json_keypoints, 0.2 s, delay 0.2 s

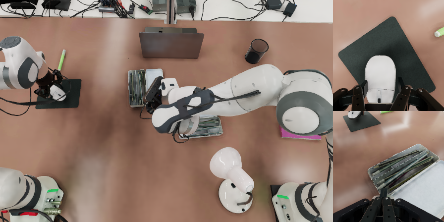R 419 109 40, 29 61 -74, 90 -43 1, 1. L 461 555 39, -1 1 -100, 88 -47 -1, 60. Camera -23 14 965, 39 0 -92, 3 -100 1
{"right": {"points": [383.5, 36.1, 128.2, 409.5, 113.4, 39.6, 428.1, 104.6, 39.8]}, "left": {"points": [462.5, 553.4, 158.6, 496.7, 536.0, 38.1, 425.6, 573.6, 39.3]}}

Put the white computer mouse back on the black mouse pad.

{"right": {"points": [381.6, 34.2, 122.3, 406.6, 110.5, 32.6, 424.9, 102.0, 32.7]}, "left": {"points": [469.2, 556.7, 142.2, 486.6, 547.8, 22.1, 450.6, 566.6, 22.4]}}
